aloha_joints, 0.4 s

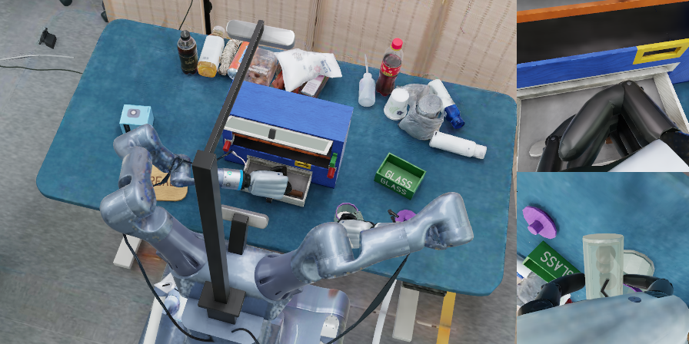R joints 33 -55 3 -88 19 -49 -223, 274 -279 76, 64 -13 -76, -36 83 -44, 40, tips -3 92 122, -15 126 147, -20 78 90, -37 80 83, -54 81 72. L joints -62 -102 4 -64 106 54 62, 385 -22 43, 66 -14 -74, -20 -98 0, 20, tips -1 97 118, 19 115 148, 19 79 82, 36 83 73, 54 83 67. Camera -562 -215 1787, 47 13 -87, 26 -96 0
[-1.089, -1.785, 0.063, -1.109, 1.846, 0.937, 1.086, 0.20, -0.001, 0.097, 0.118, 0.019, 0.115, 0.148, 0.019, 0.079, 0.082, 0.036, 0.083, 0.073, 0.054, 0.083, 0.067, 0.568, -0.960, 0.052, -1.534, 0.330, -0.854, -3.888, 0.39, -0.003, 0.092, 0.122, -0.015, 0.126, 0.147, -0.020, 0.078, 0.090, -0.037, 0.080, 0.083, -0.054, 0.081, 0.072]

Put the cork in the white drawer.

[-1.103, -1.639, 0.012, -1.348, 1.786, 0.871, 1.189, 0.26, -0.001, 0.097, 0.118, 0.018, 0.115, 0.148, 0.019, 0.079, 0.082, 0.036, 0.083, 0.073, 0.054, 0.083, 0.067, 0.862, -0.893, -0.089, -1.632, 0.280, -0.710, -3.575, 0.21, -0.003, 0.091, 0.123, -0.015, 0.126, 0.147, -0.020, 0.078, 0.090, -0.037, 0.080, 0.083, -0.054, 0.081, 0.072]
